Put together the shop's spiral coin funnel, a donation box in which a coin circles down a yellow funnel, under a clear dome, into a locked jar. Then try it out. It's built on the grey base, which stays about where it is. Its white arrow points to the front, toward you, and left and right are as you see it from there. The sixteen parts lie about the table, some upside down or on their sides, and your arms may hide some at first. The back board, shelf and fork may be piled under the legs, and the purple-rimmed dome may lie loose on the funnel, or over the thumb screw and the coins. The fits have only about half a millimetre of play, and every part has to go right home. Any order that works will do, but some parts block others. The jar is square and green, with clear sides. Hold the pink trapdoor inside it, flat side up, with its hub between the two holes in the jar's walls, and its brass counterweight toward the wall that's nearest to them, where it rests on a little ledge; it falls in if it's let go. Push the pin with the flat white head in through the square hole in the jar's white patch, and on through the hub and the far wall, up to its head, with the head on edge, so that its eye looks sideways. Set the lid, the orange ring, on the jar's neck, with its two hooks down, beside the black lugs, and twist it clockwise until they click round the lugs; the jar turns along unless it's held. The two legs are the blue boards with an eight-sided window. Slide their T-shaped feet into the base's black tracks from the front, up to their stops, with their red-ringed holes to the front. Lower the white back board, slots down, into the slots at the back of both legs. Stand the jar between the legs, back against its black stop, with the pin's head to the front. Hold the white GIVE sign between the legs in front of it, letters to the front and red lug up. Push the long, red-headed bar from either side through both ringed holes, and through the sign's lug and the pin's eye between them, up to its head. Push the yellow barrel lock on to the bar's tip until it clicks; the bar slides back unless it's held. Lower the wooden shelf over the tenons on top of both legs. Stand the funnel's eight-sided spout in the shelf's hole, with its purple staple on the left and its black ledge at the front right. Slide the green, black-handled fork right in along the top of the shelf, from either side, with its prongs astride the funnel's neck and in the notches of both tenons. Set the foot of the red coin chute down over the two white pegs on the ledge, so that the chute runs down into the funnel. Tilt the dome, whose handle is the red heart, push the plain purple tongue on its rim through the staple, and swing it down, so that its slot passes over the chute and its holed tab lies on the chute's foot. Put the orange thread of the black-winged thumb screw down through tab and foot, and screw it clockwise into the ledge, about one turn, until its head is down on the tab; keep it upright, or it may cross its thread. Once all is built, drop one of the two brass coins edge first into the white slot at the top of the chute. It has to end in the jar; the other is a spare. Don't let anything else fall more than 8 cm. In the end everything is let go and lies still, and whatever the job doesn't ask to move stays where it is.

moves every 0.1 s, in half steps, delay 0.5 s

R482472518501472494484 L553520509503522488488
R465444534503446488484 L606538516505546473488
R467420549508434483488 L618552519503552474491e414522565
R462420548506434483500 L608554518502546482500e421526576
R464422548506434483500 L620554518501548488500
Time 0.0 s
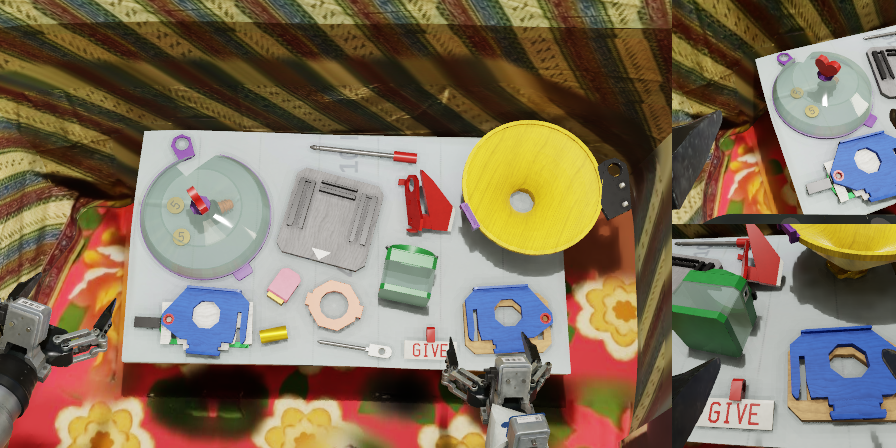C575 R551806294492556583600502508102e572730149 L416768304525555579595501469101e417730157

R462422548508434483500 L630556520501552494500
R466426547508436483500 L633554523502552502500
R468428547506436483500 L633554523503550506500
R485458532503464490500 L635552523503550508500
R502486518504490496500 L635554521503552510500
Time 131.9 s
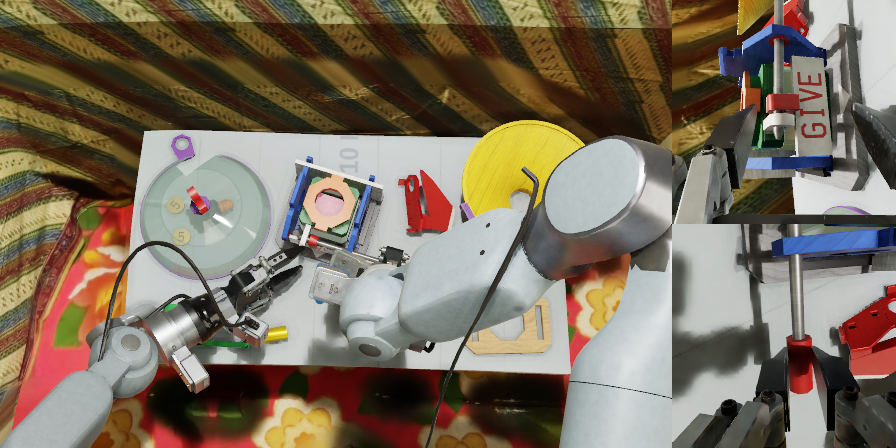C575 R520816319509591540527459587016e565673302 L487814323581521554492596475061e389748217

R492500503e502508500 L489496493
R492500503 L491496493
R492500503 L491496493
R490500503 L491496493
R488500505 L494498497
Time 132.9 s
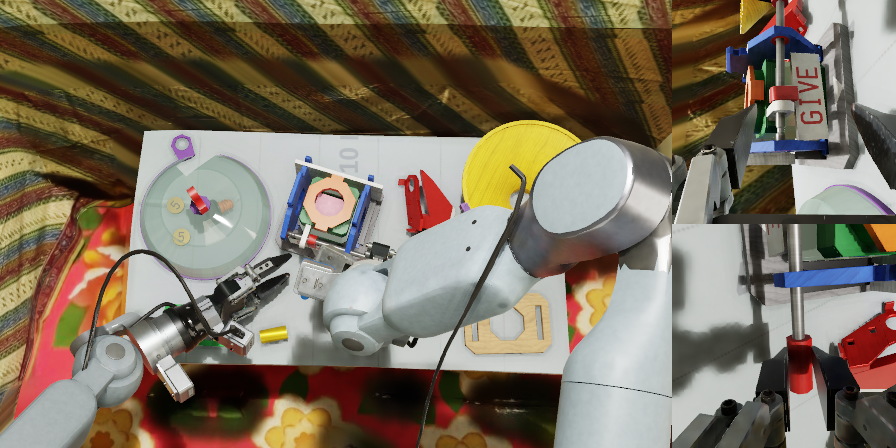C575 R516816320509591540527459587016e562675302 L483812319581521554492596475061e385744215

R484500506
R484500506
R484500506
R484500506
R484500506
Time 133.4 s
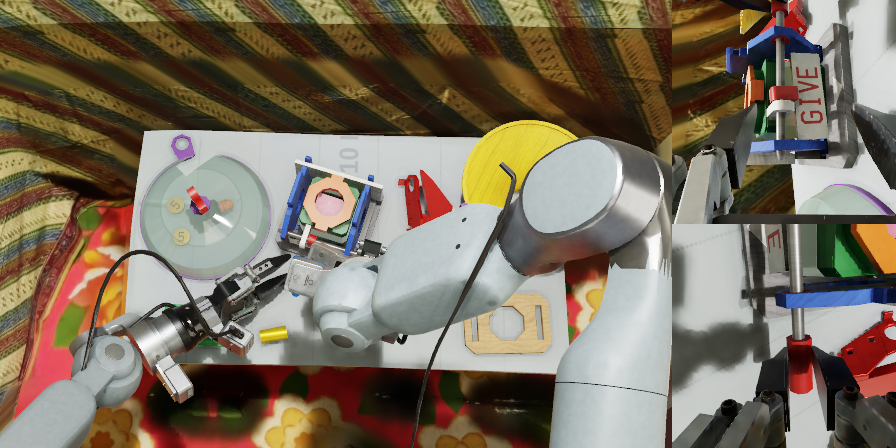C575 R513816321509591540526459587016e560676302 L483812319581521554492596475061e385744215

R486500505
R490500503 Le495496507
R494500503 Le495496507
hold
hold
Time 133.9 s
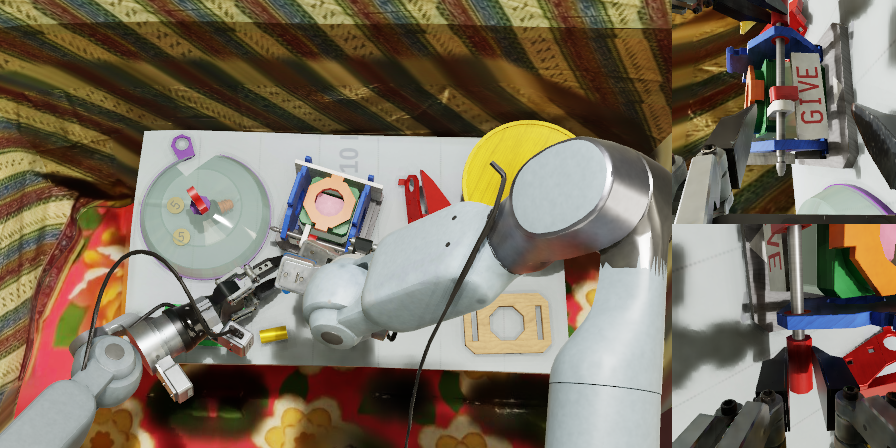C575 R510816322509591540526459587016e558676303 L483812319581521554492596475061e385744215

hold
hold
R498500500500500500514
R498500500500500500509
R500500500500500500508
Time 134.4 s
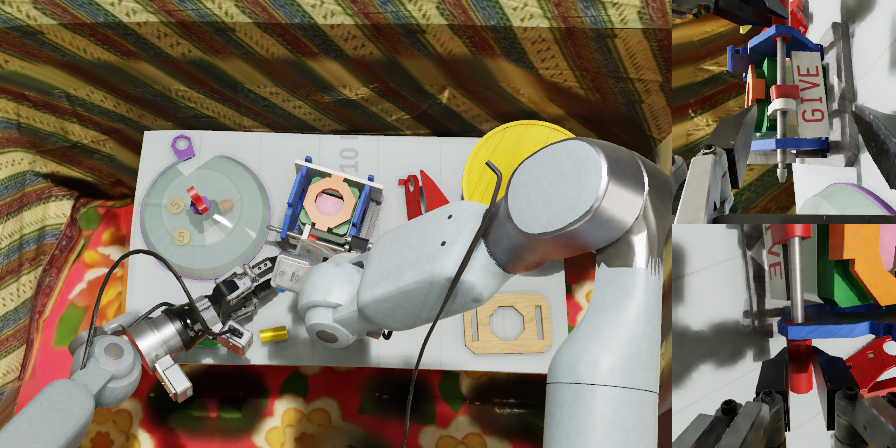C575 R509816322509591540526459587016e557676303 L483812319581521554493596475061e384744215

R504500498
R506500497506492518500
R506500497509484535500
R521504490508482537500
R521504486508482537500e617518467
R521504488508484537500e615526461
R523508486508486537500
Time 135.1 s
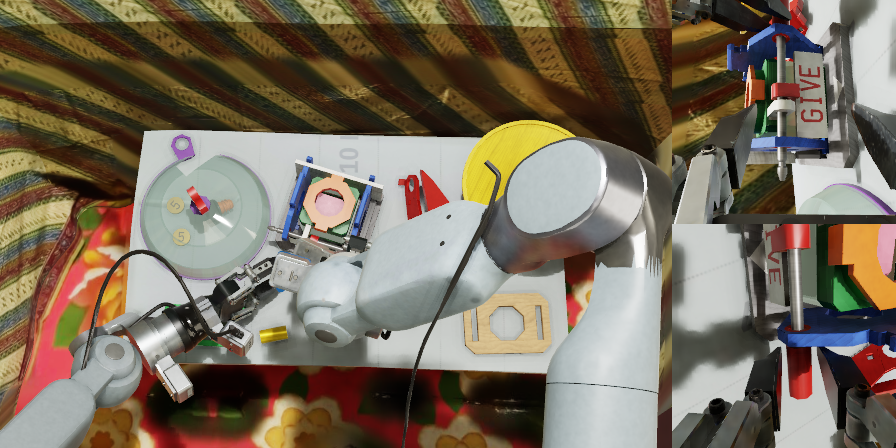C575 R507815323505591541526459587025e560677302 L483812319581521554492596475061e384744215

R517508490510484539500
R523510492508484537500
R526512497504492520500
R520510502e519510488
R504502500
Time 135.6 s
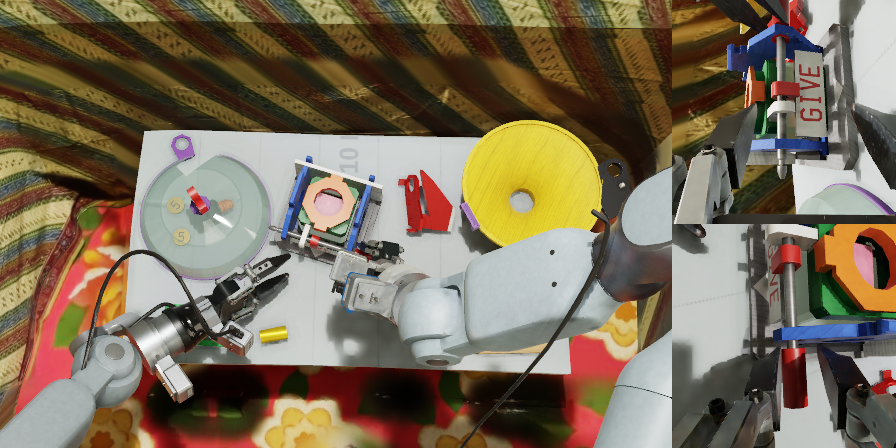C575 R507815324465581548526459587025e584679296 L483812319581521554492596475061e384744215

R506502499
R506502499
R506502499
R506502499
R504502500
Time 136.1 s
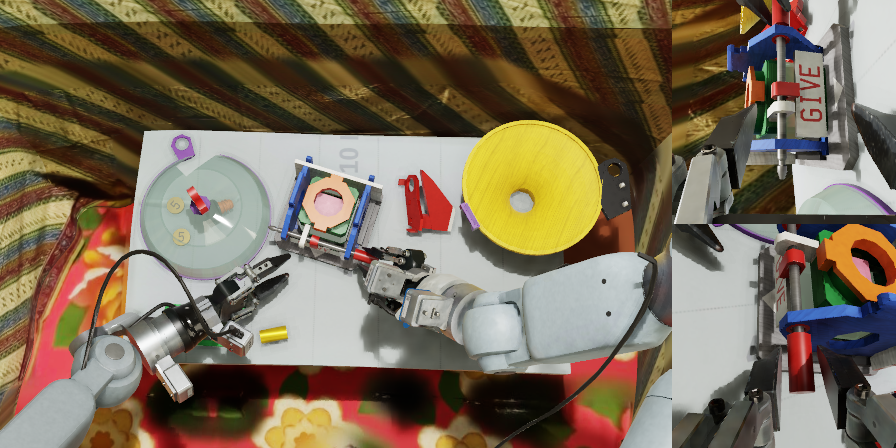C575 R509816323445569547526460588025e594683290 L483812319581521554492596475061e384744215

R504502500
hold
hold
R504504496
R505506491498502498500
R505504491
R501502494
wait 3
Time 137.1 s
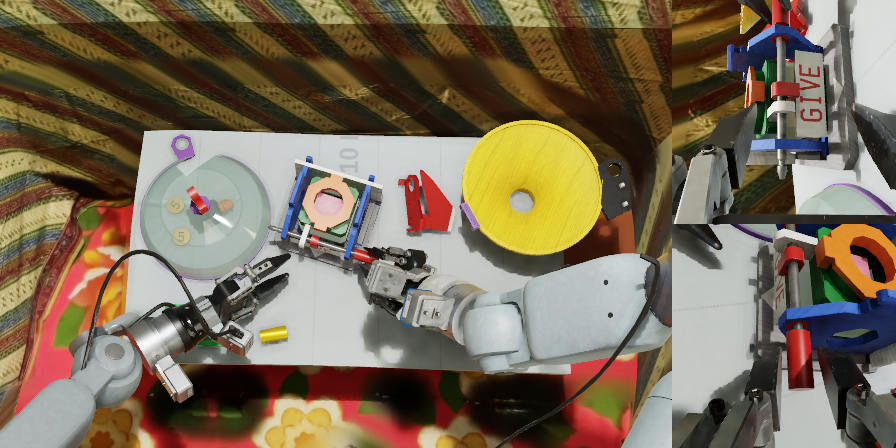C575 R509816322445569548526460588025e595684290 L483812319581521554492596475061e384744215

R504502502500498504500
R505502506503496508500
R509504509503498506500
R507504505
R502500502500500500475
R500500500500500500475
R500500500500500500484
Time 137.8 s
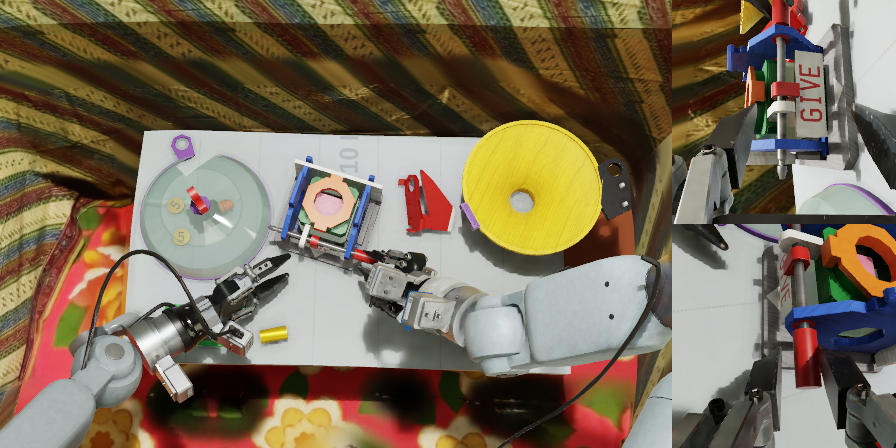C575 R509816322444568547526461588025e595684290 L483812319581521554492596475061e384744215

R500500500500500500485
R500500500500500500485
hold
hold
hold
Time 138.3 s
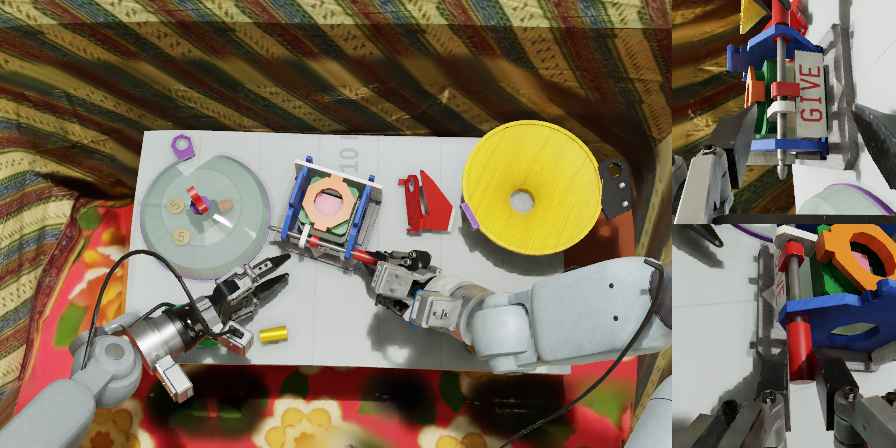C575 R510817323442567547526461588016e596685289 L483812319581521554492596475061e384743216

hold
Le484488522
Le470474543
Le465466556
L504502496e470466559
L504502496e474466561
L502502496e478466562
L502502496e482466564
L502502496e486466566
L502502496e492468567
L500502496e496468567
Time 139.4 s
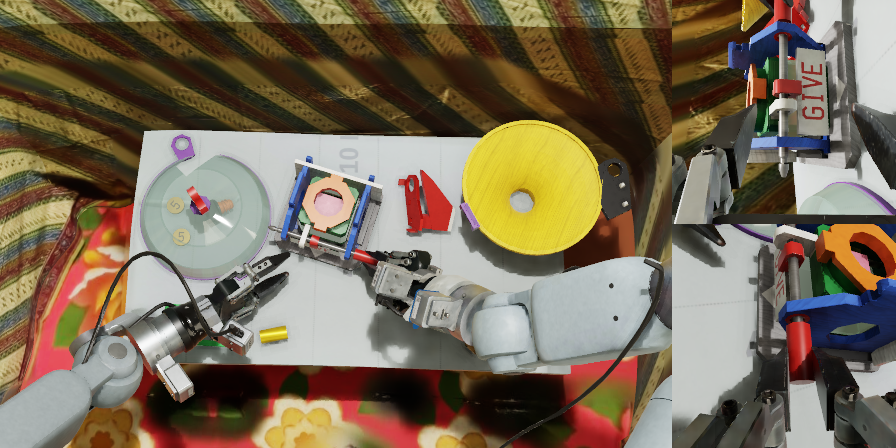C575 R510817323442567547526461588016e596685289 L482812320581520555493596475061e378737227

L502502496e501468568
Le505468568
Le511470567
L502502496e515472569
L504502496e521472568
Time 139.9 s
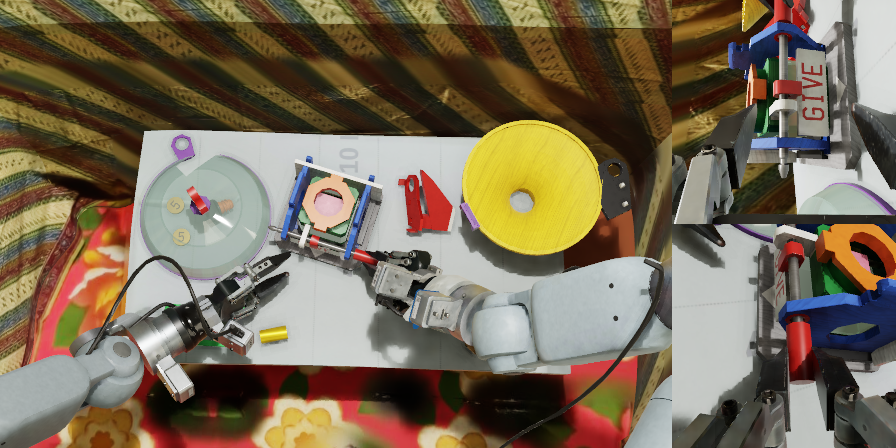C575 R510817323442567547526461588016e596685289 L483812320581520555493596475061e375729243

L502502496e524474566
Le528476564
Le532476563
Le531480555
hold
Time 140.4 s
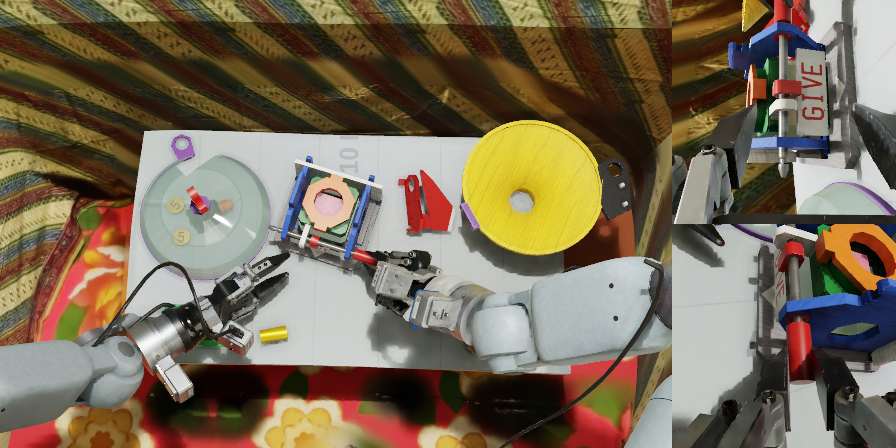C575 R510817323442567547526461588016e596685289 L482812320581520555493596475061e377721260

hold
hold
hold
hold
L501500490499528506471
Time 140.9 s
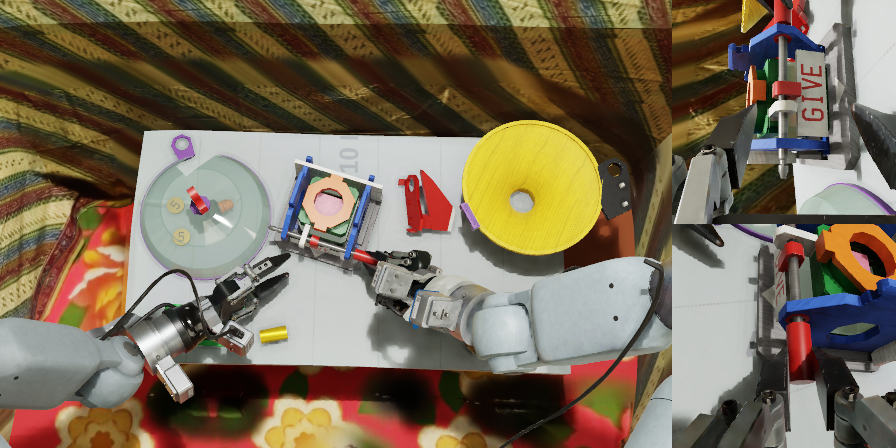C575 R510817323442567547526461588016e596685289 L483812319581520555493596475061e383716274

L500502480497554514471
L485504495504558518480
L487504491504558518495
L487508485506556522500
L487506489510556525500
L488506483515556529500
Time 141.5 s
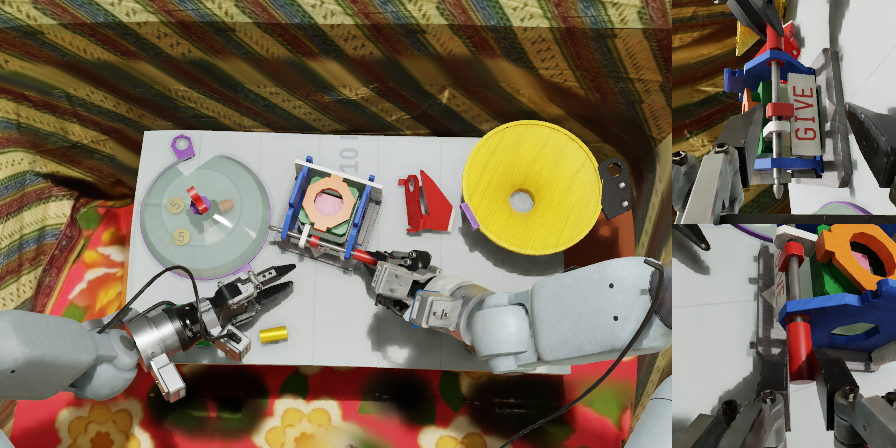C575 R510817323442567547526461588016e596685289 L484812315588523542487596474045e384713278

L490504481521558530500
L490502477525560532500
L493502473527562534500
L493500473529558533500
L495500470531554533500
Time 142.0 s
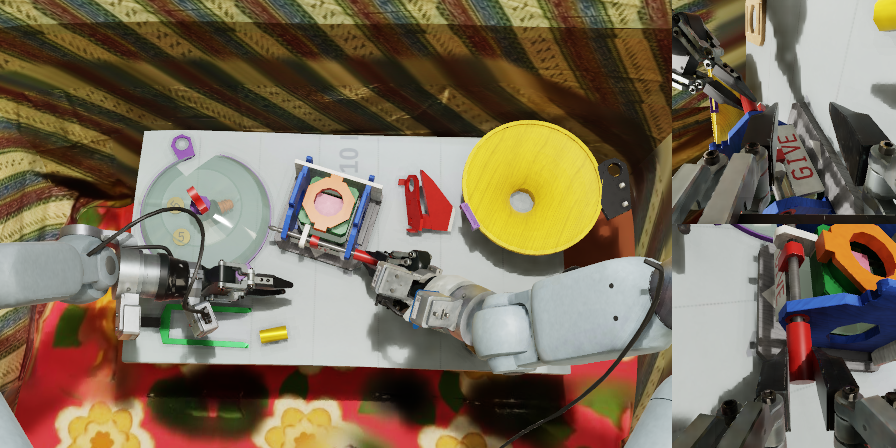C575 R510817323442567547526461588016e596685289 L482814309592540494460591493033e391700289

L495498468533552531500
L499496468533550529500
L497498472535546527500
L497498472537546525500
L497498472541544524500
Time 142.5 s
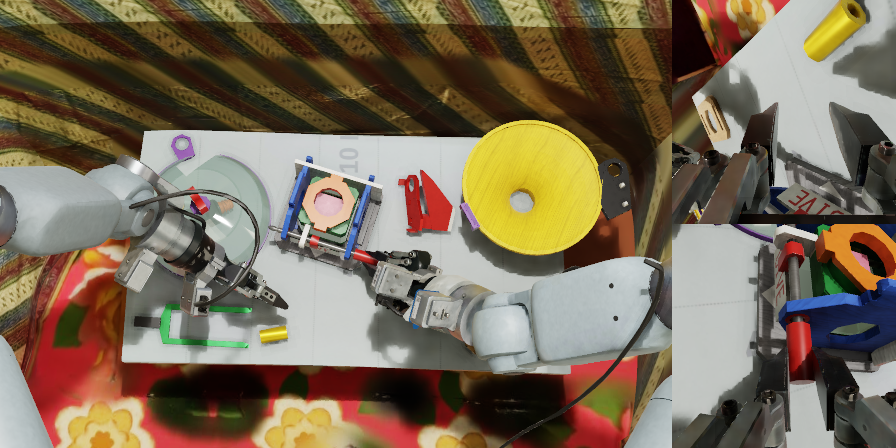C575 R510817323442567547526461588016e596685289 L479816302563570466443571541033e403684300

L499496472542542522500
L499496468542544522500
L497498468543544524500
L501498474523526514500e525510508
L502498478504508504500e488514501
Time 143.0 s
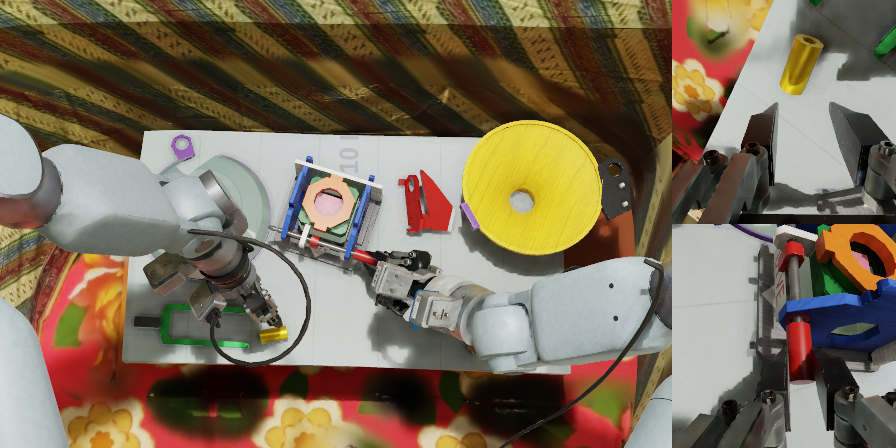C575 R510817323442567547526461588016e596685289 L477818298527593475455535582033e417668305

hold
L504500498
hold
hold
hold
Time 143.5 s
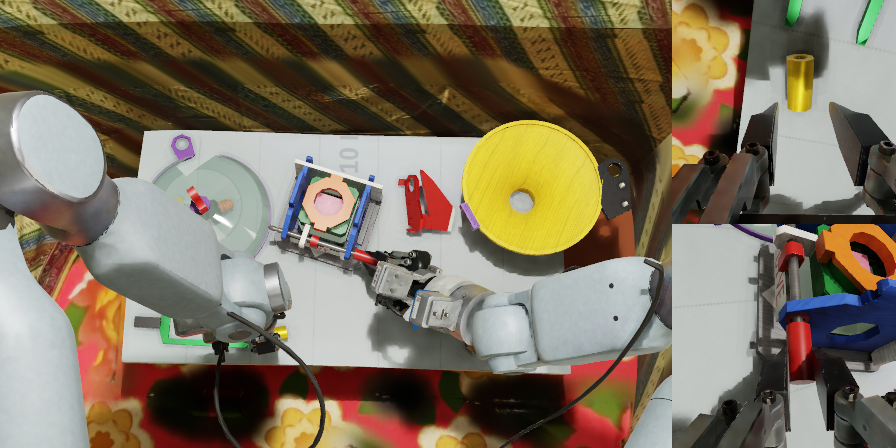C575 R510817323442567547526461588016e596685289 L476818293507600501479501598033e430663307

L500506500
L500510500
L502512502e476524498
L502512504e470528499
L504512502
L504510504
L502512504
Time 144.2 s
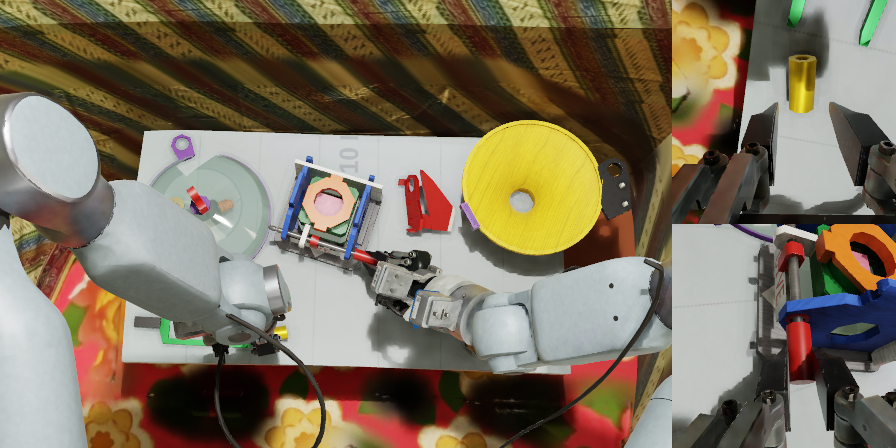C575 R510817323442567547526461588016e596685289 L476819292507600501479501598033e428665307

L502512504e484522498
L502512502e480524498
L502512502
L502512504
L502510504
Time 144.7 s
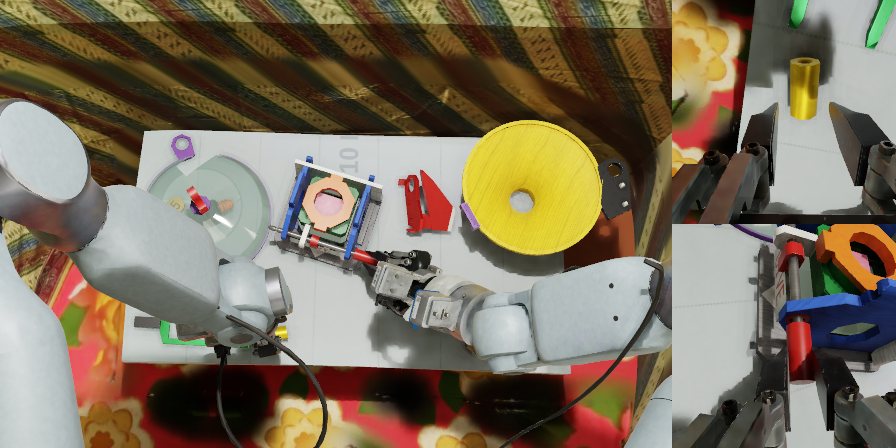C575 R510817323442567547526461588016e596685289 L476822292507600501479501598033e425670307

L502512504
L504512504e492518499
L502512504e490516499
L502512502
L500512504
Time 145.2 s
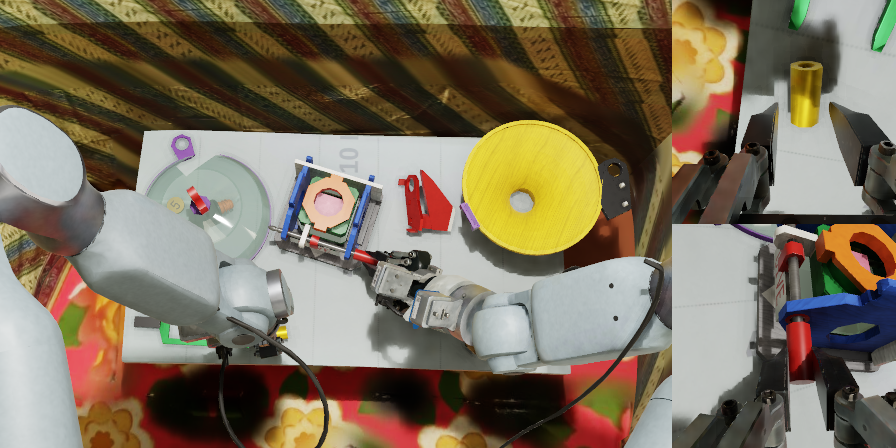C575 R510817323442567547526461588016e596685289 L476825292507600501479501598033e423674307

L502512504
L502506504
hold
hold
hold
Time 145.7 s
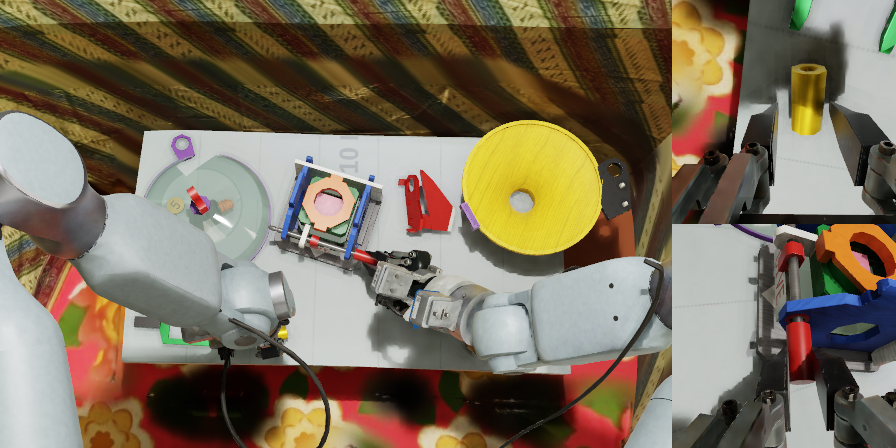C575 R510817323442567547526461588016e596685289 L477827292507600501479501598033e422677307

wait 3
L500500500500500500474
L498500498500500500474
L498500498500500500482
L498500498500500500488
L498500498500500500488
L498500498500500500488
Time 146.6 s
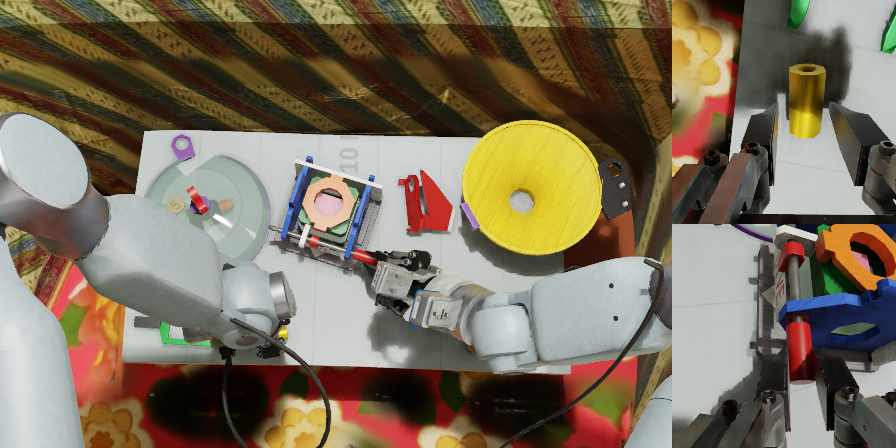C575 R510817323442567547526461588016e596685289 L477828293507600501479500598029e422678308

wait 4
L500474502498498500490
L501450506498496498490
L502442522485482489490
L501448530472466485490
L494452559468454483490
L498454564464452479490
L494462565468452483490e468486485
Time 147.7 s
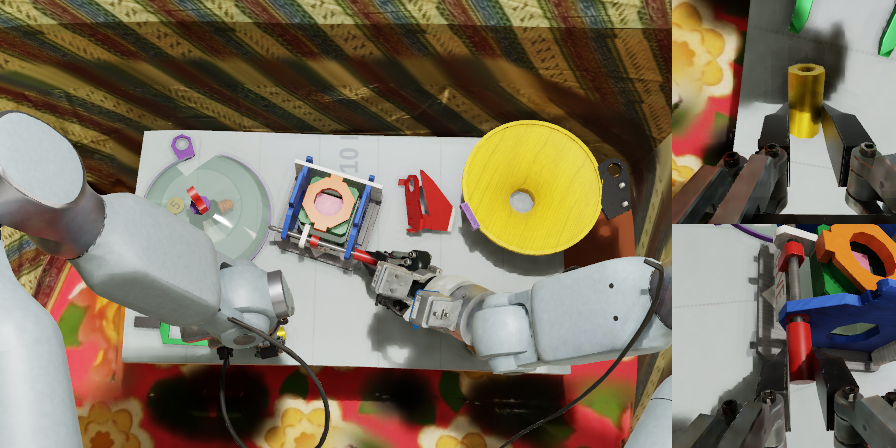C575 R510817323442567547526461588016e596685289 L476826293507600501478501598020e420676307

L494468561473454487490e485490491
L493474549475456492490
L491476547474452497490
L498476540474448499490
L502478540474444501490e510486503
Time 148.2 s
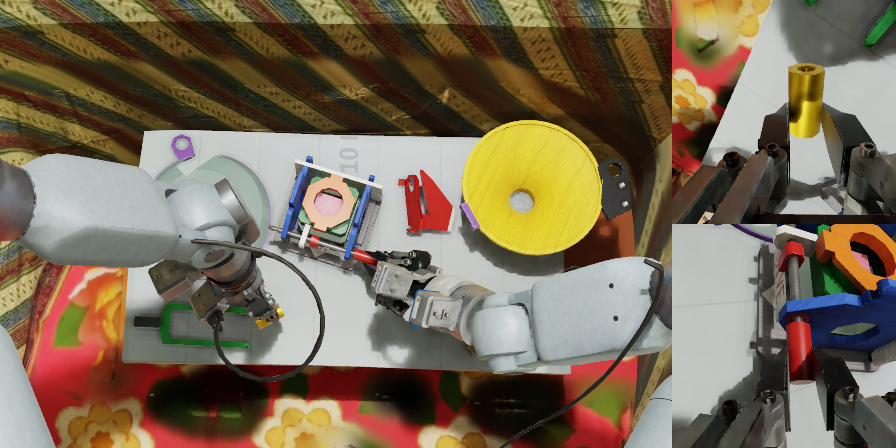C575 R510817323442567547526461588016e596685289 L477812299526594477451533580020e407668301

L503480534473442507490e527476509
L497484532473442513490
L499488526479452512490
L500490516485464511490
L503490514487468509490e533472509
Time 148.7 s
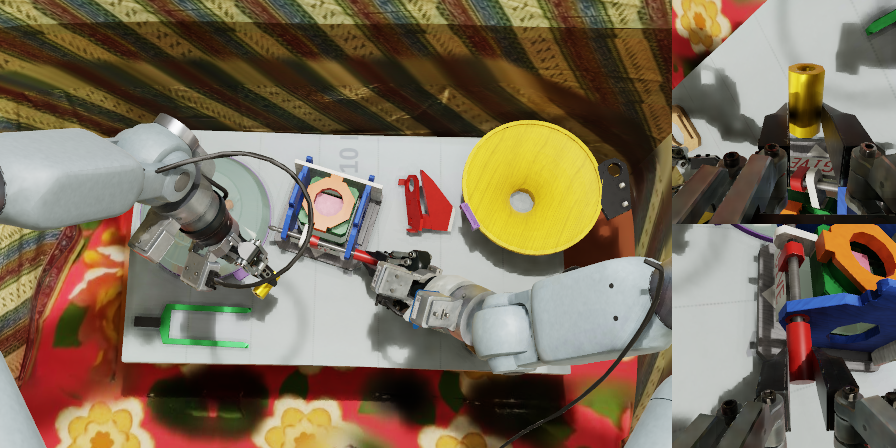C575 R510817323442567547526461588016e596685289 L477804310543585470425553540020e403668299

L505490512485468510490e535472509
L499496510485468513490
L501494510487466513490
L505494510487466511490
L505494508487466511490
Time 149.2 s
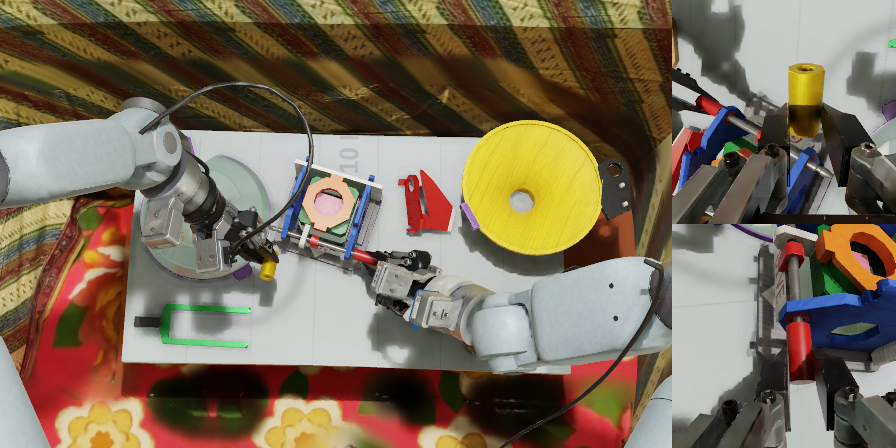C575 R510817323442567547526461588016e596685289 L478801317549583474413549492020e407663300

L501496514487454515490
L500496518486444519490
L494500517492446519490e495482492
L494504517498448516490e487486491
L493508515505452514490
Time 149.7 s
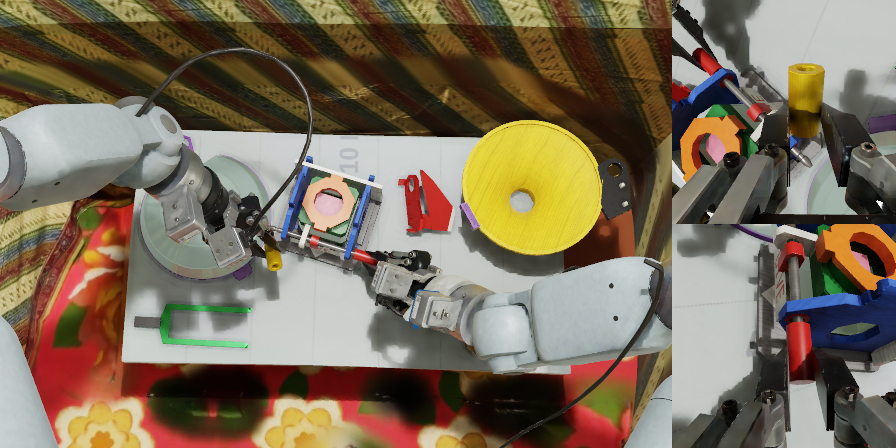C575 R510817323442567547526461588016e596685289 L479800321548585479417536459020e413657301

L491510515511458515490
L485514513519464514490
L483518514525468512490
L475528514536470515490
L467538515544470518490
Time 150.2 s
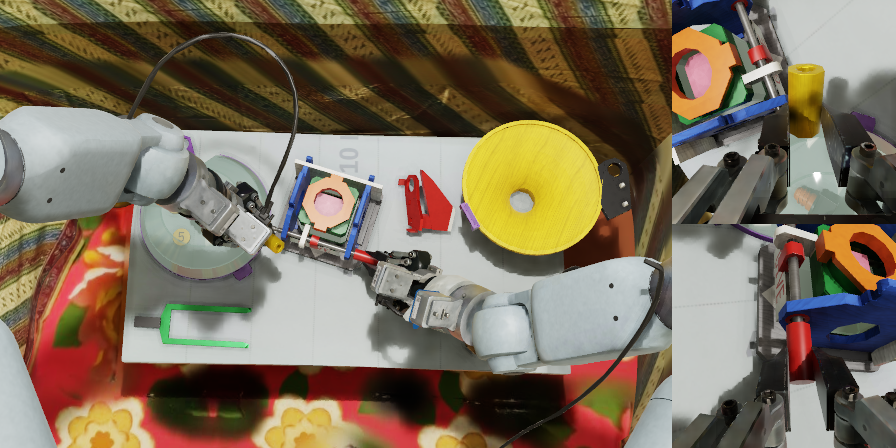C575 R510817323442567547526461588016e596685289 L476801328540591496443522421020e414653300

L468544505544472518490
L470544505544474518490
L497532494527484511490
L525522484510492503490e546546522
L526506496506498499490e546510516
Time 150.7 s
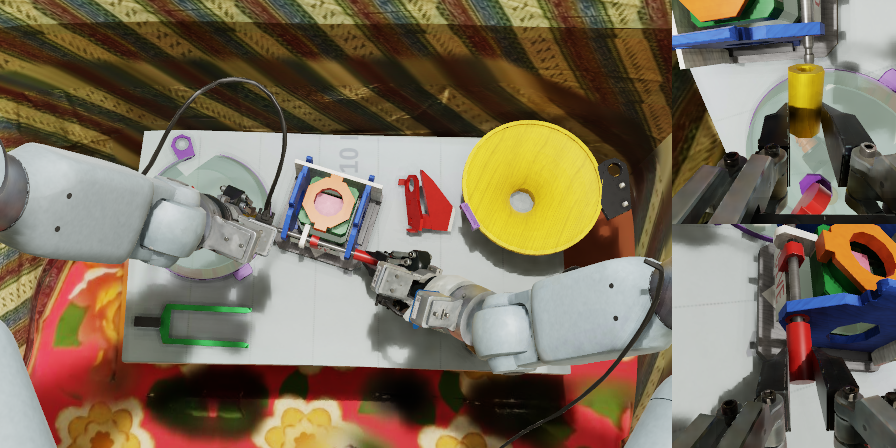C575 R510817323442567547526461588016e596685289 L469805337523592533467539414020e414655301

L512502501
L496504500
hold
hold
hold
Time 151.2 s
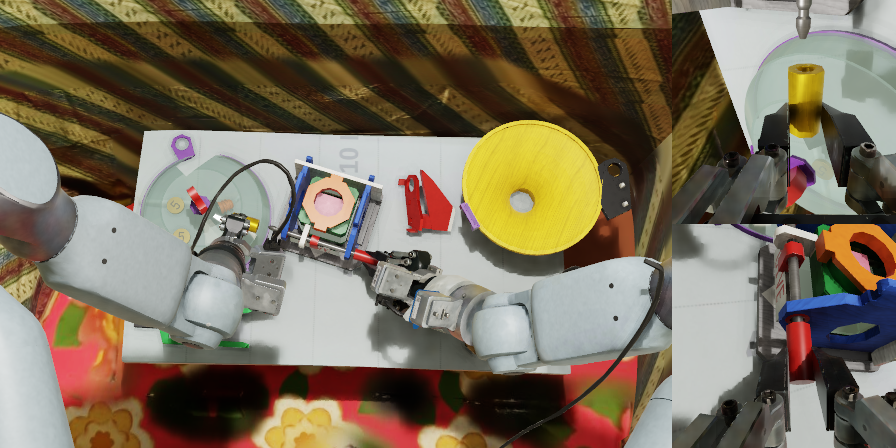C575 R510817323442567547526461588016e596685289 L465812338506581558476558422020e418673306

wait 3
R498500500 L502502504497504494490
R494500503 L503506508497506490490
R490500503 L493502511e516482502
R488500503 L493498507e529484505
R492500501 L500496504
L498498502
hold
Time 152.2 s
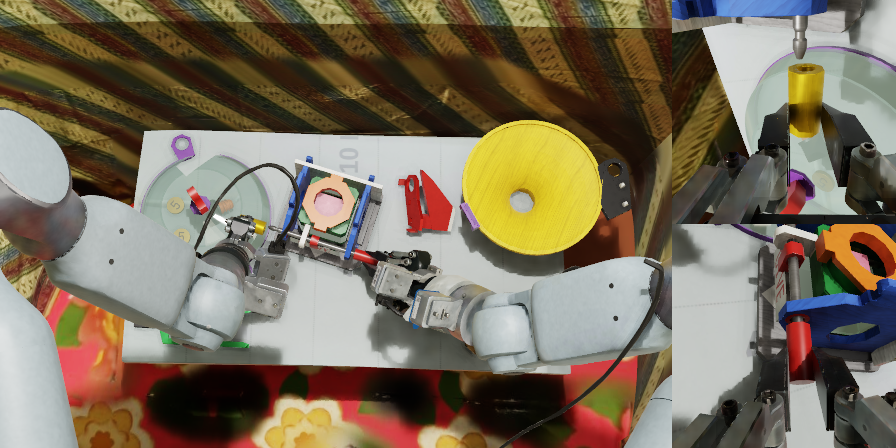C575 R510817323442567547527461588016e596685289 L467813338510581558475558422020e420673307

hold
L500498500
L502498500
L506498499
L510498499
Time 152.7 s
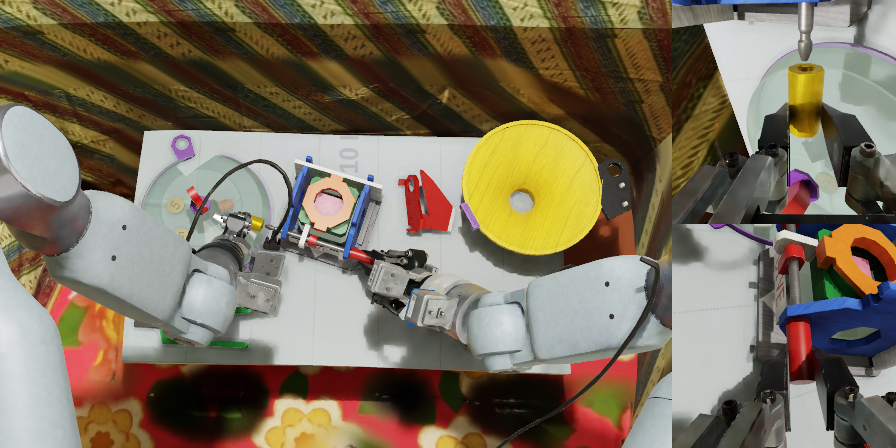C575 R508817323442567547527461588016e595685289 L466813339511581558476558423020e423670307

L514498497e520496504
L512500495e520496504
L512500495
L512500497
L516500494
L522498494
L519498492
L520498494
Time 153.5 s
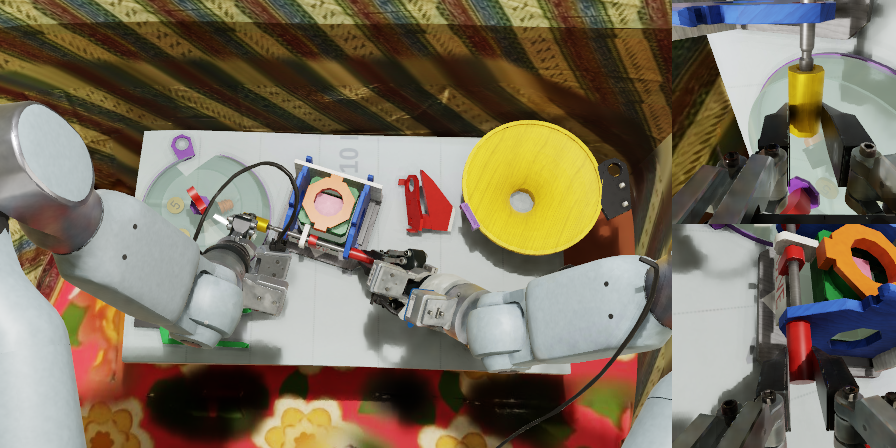C575 R508817323442567547527461588016e595685290 L468813338511581558476559423020e426670308

L514500495
L514500497
L518500494
L516498494
R498500502 L516498494
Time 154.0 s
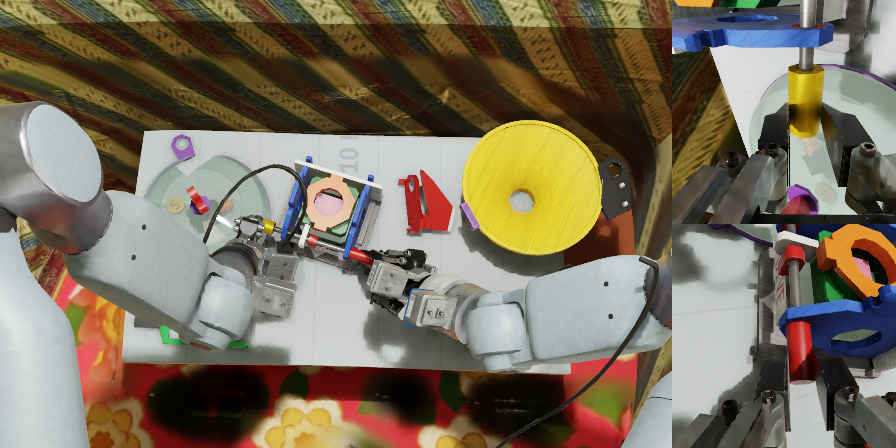C575 R508817323442567547527461588016e595685290 L471813337510581558476558423020e427671308

R496500502 L516498494e514498503
R496500502 L518498494e514498503
L510500497
L510500497
L510498497
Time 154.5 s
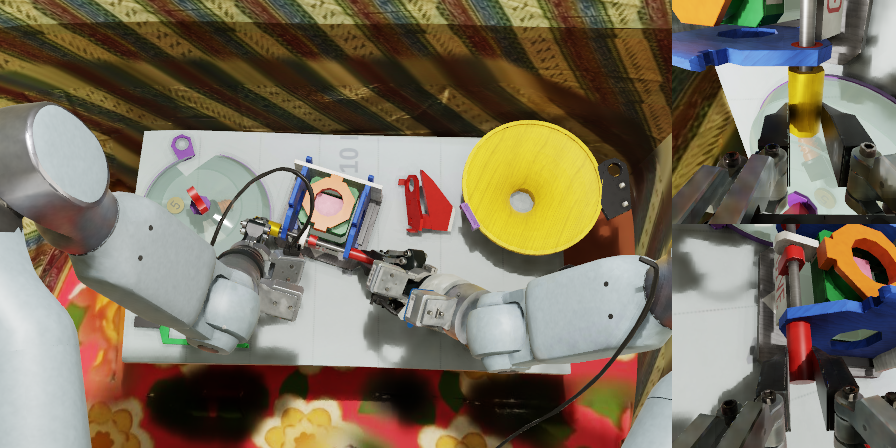C575 R508817323442567547526461588016e595685290 L473813337510581558476558423020e429672308

L510498497
L510500497
L510500497
L510498497
L510498497
R496500502500500500514 L510500497500502498514
R496500502500500500513 L510500497500502498513
R498500502500500500511 L508500497500502498510
L504500498
R502500502
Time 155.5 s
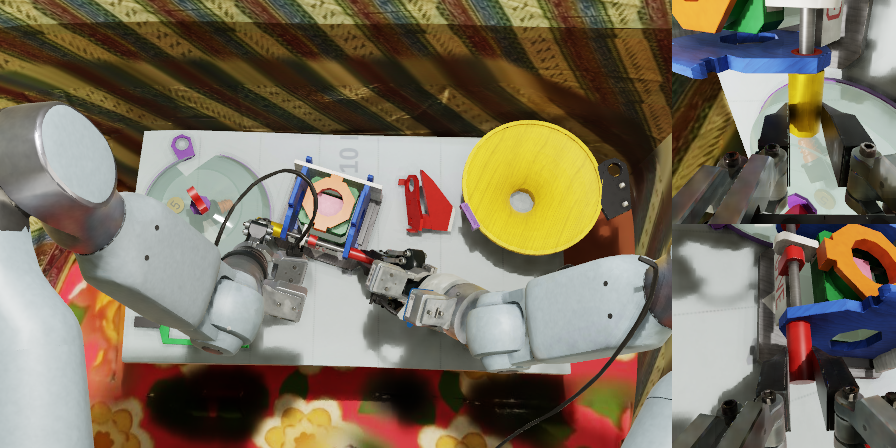C575 R508817323442567547527461588016e595685290 L474813336510581558476558423020e430672309

R502500504
R502500504
R502500502
hold
R502500504
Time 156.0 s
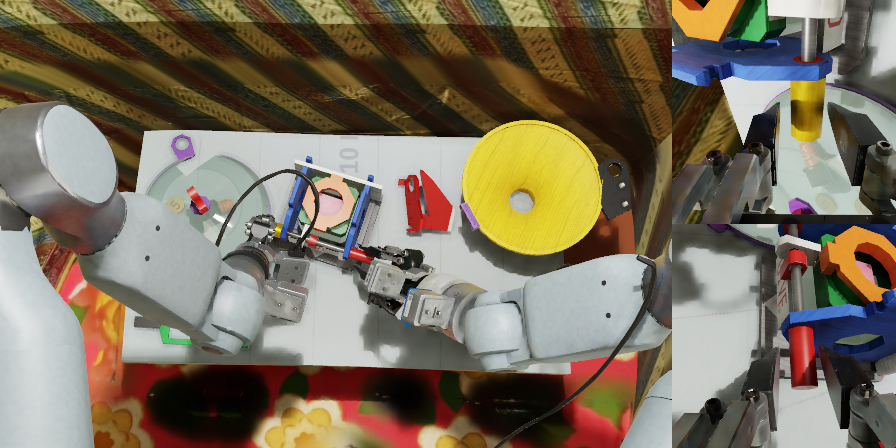C575 R507817323442567547526461588027e596684289 L475813336511581558475559423031e430671309

R502500504
R502500504
R502500504
R502500502
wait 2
R519480486 L495478486
R537460472 L489456471
R567456463493494495500 L488452461504512502505
R581458460485488489500 L492460459510524499505
R599470468480486484540e555414446 L491472453516542498500
R607484467478486482540e549426445 L493478448520554496500e508496501
R631508465476486480540 L489484447520558498500
R647522464476486480540 L489488449520558498500
R648538468476488480533e523484472 L487498469512532501500e482514500
R634546471476490482520e517504484 L485506493504508504500e467508495
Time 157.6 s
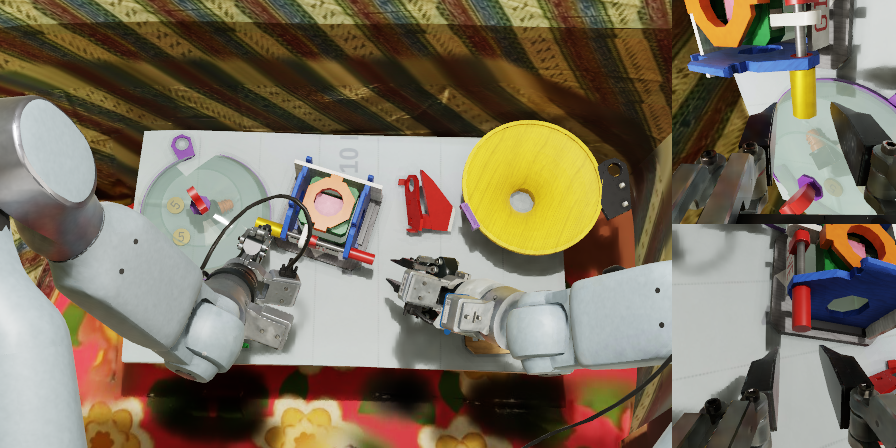C575 R521809315443573538519466592033e604672283 L475804329521577561466564431035e428666308

R616558477476492482507 L499500506
R610570475476492482500 L501498506
R565546488485494489500 L498500504
R528518499495498494500 L498500504e490498497
R500500504 L498500504e490498497
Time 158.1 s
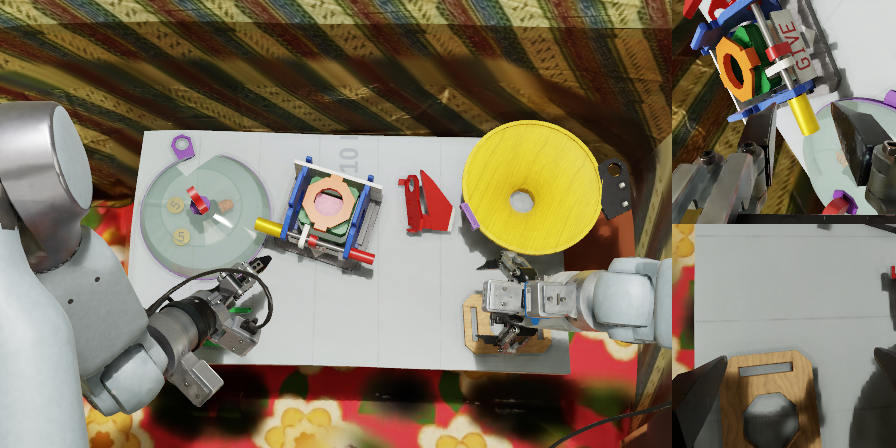C575 R553813303453587512501487599097e611661274 L475800317548567557445573460035e428667308

Re507502493 L498498504
Re507502493
hold
hold
hold
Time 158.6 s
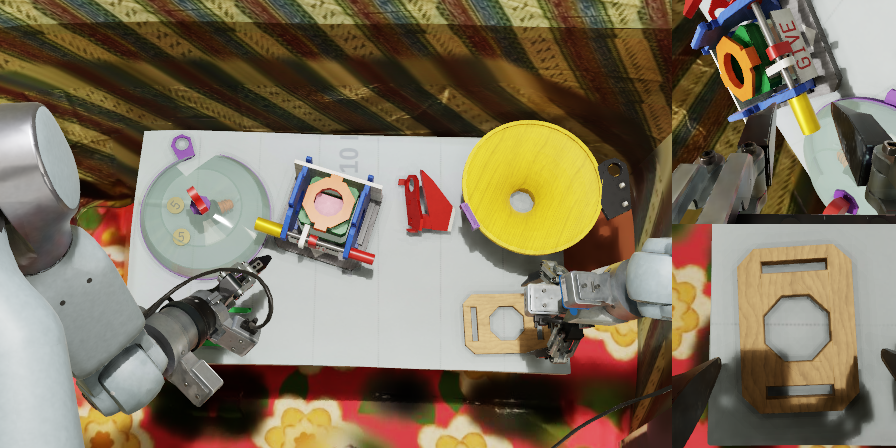C575 R570823299461592498496501600101e609665277 L475800317548567557446574460035e425668307

hold
R498506498
R496512498
R498510500
R496510504
R494512505
R496510502
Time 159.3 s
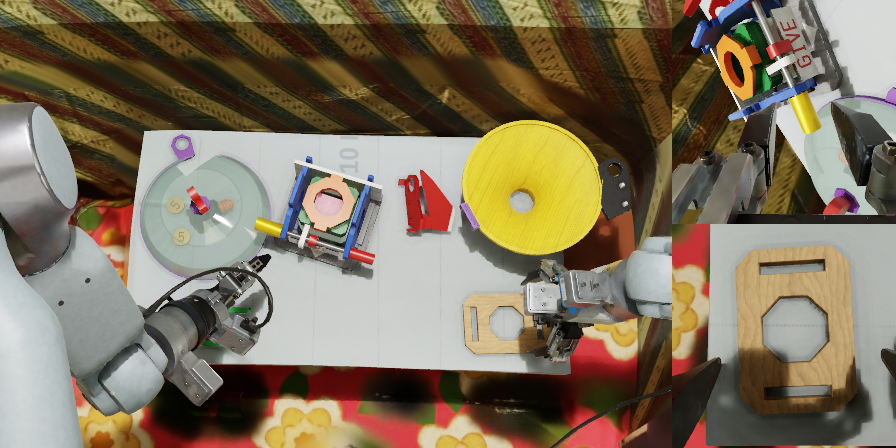C575 R570823299461592498496501600101e610666277 L475800317548566557445574460035e425668307

R498510502
R496512504
R496508504
R496508504
R496512504
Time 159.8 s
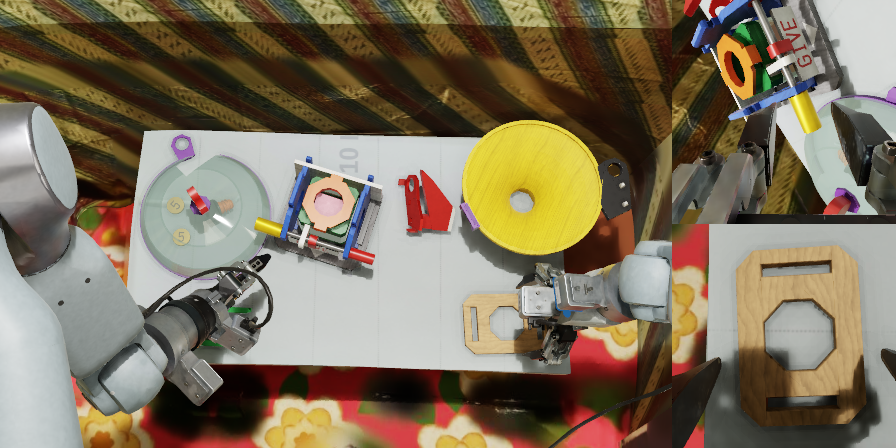C575 R568826299461592497496501600101e609668278 L475799317548566558445574460035e425668307

R496510502
R496510502
R496512504
R496510504
R496510504
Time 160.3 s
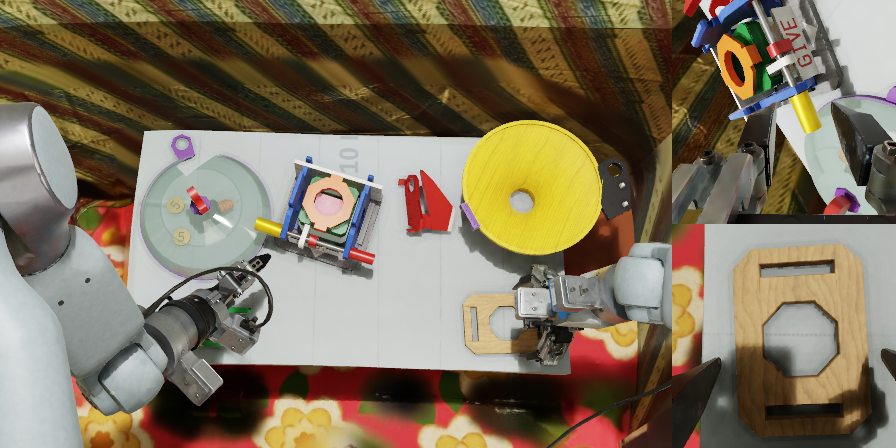C575 R568828299461592497496501600101e609670279 L475799317548566558445574460035e425668307

R494512505
R496510502
R500504504
R501502506
R500500504
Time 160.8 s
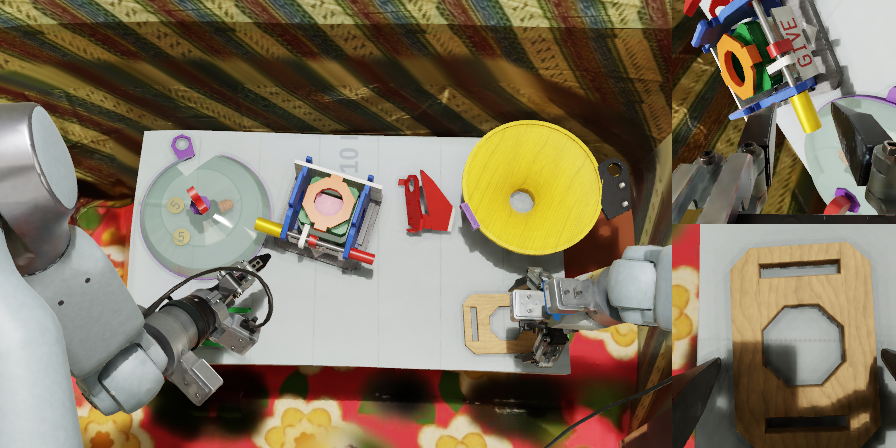C575 R567831298461592497496501600101e608672280 L475799317548566558445574460035e425668307

Re506502495
hold
hold
hold
R500500502
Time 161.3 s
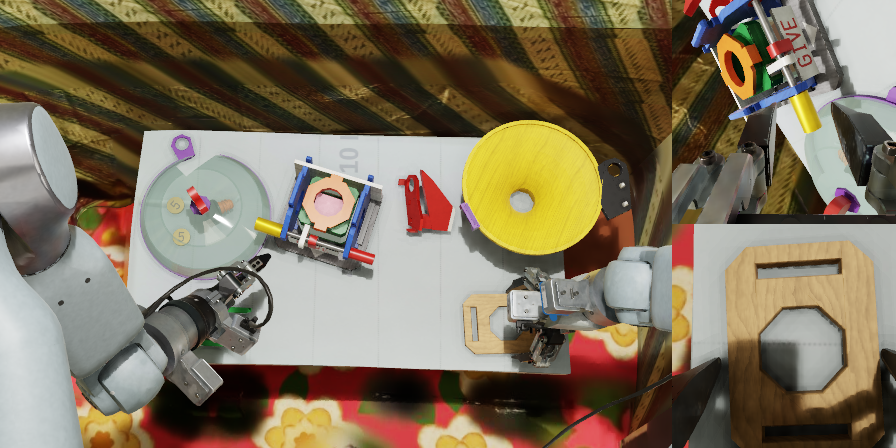C575 R566833299461592497496501600101e607674280 L475799317548566558445574460035e425668307

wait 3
R502500502502502500475
R502500502500502500475
R500498498500500500482
R500498502500500500485
R500500502500500500485
